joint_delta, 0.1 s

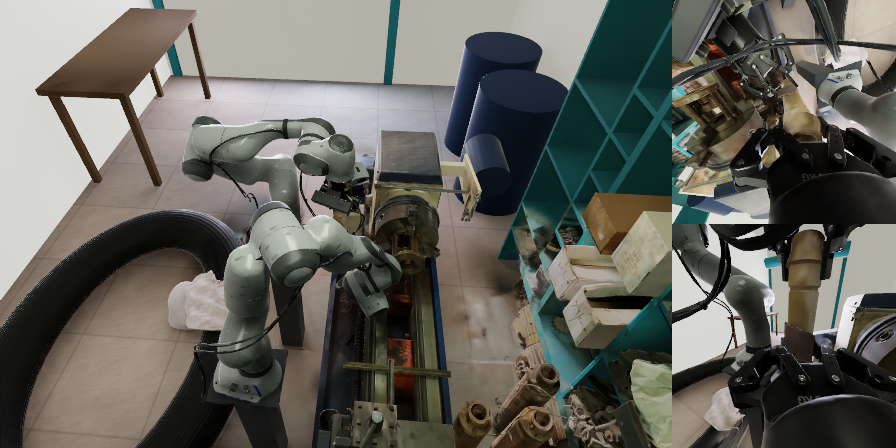R joints -1 10 30 -148 92 94 24, 231 128 586, -42 91 4, 91 42 0, 47. L joints 13 -61 -39 -144 -20 86 -78, 227 151 693, -2 23 -97, -94 31 10, 62. Camera 303 -902 1706, -6 69 -72, 100 9 0

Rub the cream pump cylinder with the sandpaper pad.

R509560500517494515459462 L504515499510505491500460
